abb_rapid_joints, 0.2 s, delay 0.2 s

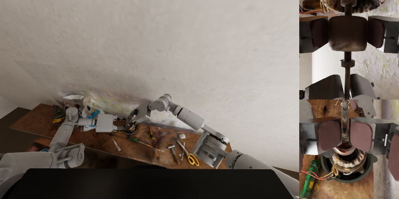R joints 141 -106 35 57 52 -61 149, 534 194 198, 11 68 -72, 99 -16 0, 8. L joints -107 -86 75 -64 -65 89 -81, 533 193 125, 19 -89 -41, 98 19 3, 44. Torso joints 233. Base. Camera 62 1 960, 69 0 -73, 0 -100 0
T_ROB_R: MoveAbsJ [140.6,-106.5,35.5,57.0,52.3,-60.6,148.9], vmax, fine, tool0;
T_ROB_R: g_MoveTo 7.8;
T_ROB_L: MoveAbsJ [-107.3,-86.4,75.2,-64.3,-64.6,89.3,-81.2], vmax, fine, tool0;
T_ROB_L: g_MoveTo 44.4;
Set_torso [233.2];
Set_base [0.0,0.0,0.0];

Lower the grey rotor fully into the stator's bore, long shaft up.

T_ROB_R: MoveAbsJ [141.8,-105.8,31.9,57.2,55.0,-58.3,150.1], vmax, fine, tool0;
T_ROB_R: g_MoveTo 15.5;
T_ROB_L: MoveAbsJ [-107.3,-86.4,75.2,-64.3,-64.3,89.2,-81.5], vmax, fine, tool0;
T_ROB_L: g_MoveTo 43.1;
Set_base [0.0,0.0,-0.1];
